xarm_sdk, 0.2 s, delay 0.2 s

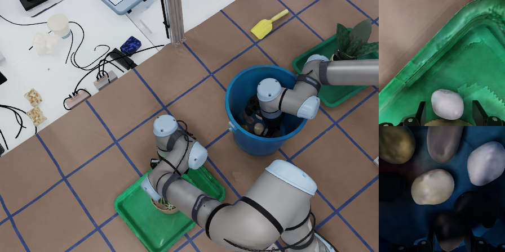R 431 -27 30, -20 -11 -97, 30 -95 4, 39. L 540 389 24, -20 17 -96, -66 -75 1, 59. Camera 158 520 1454, 32 -20 -93, -61 -79 -4
right.set_servo_cartesian([431.3, -27.2, 29.7, 177.5, 12.9, 17.0])
right.set_gripper_position(374)
left.set_servo_cartesian([540.0, 388.6, 24.1, 179.6, 15.3, -41.3])
left.set_gripper_position(569)

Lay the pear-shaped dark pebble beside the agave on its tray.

right.set_servo_cartesian([439.1, -27.3, 91.1, 177.5, 12.7, 17.0])
right.set_gripper_position(0)
left.set_servo_cartesian([538.0, 358.2, 88.1, 179.9, 15.0, -41.1])
left.set_gripper_position(567)
